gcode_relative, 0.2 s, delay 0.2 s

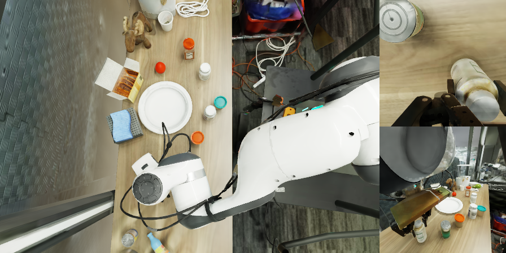R 560 310 63, -1 -2 -100, -7 100 -2, 43. Camera 473 254 932, 4 -17 -99, -98 -18 -1

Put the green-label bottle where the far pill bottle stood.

G91 G1 X0.6 Y0.5 Z0.3 A0.0 B0.0 C0.0 S3.0
